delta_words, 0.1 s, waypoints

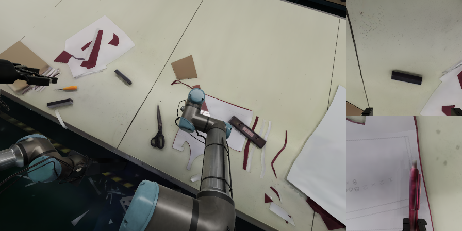R 105 870 270, -1 100 0, -82 0 57, 11. L -498 482 320, 22 86 45, -90 0 44, 88. Camera 920, 0 95 31, 100 0 0

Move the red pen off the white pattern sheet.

R right 1 up 8 away 1 tipaway 0 close 11 L open 1
